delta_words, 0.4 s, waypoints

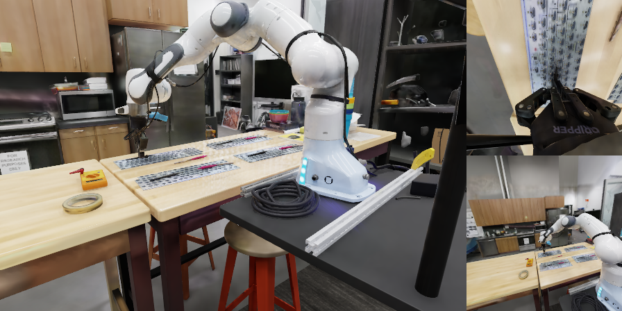R -386 330 1111, -3 100 -5, 56 -2 -83, 10. Camera 358, 0 29 96, 100 1 0

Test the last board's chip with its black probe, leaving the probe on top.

R right 1 down 5 tipaway 2 ccw 2 tipright 1 close 10
